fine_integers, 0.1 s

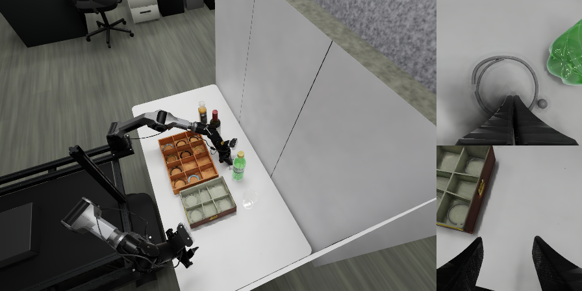R 213 -376 206, 58 16 -79, 26 -96 -1, 50. L 533 -12 13, 28 -53 -80, -56 -77 31, 0. Camera 246 -579 1133, 20 52 -83, 93 -36 0
21328,-37634,20595,-28675,-3793,-9687,5018,53297,-1197,1319,25189,-6987,5930,0

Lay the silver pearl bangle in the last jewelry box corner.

21316,-37647,20576,-28689,-3797,-9680,5044,52267,-129,1001,25168,-6924,5815,40
